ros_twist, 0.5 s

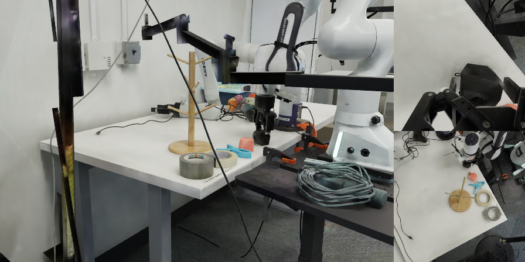R 374 -72 27, 0 0 -100, -85 52 0, 76. Camera -438 1035 391, 71 -66 -25, -68 -73 1

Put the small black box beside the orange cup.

twist: {linear: {x: 0.000, y: 0.004, z: 0.106}, angular: {x: 0.00, y: 0.00, z: -0.02}}
gripper: {position: 0.085}
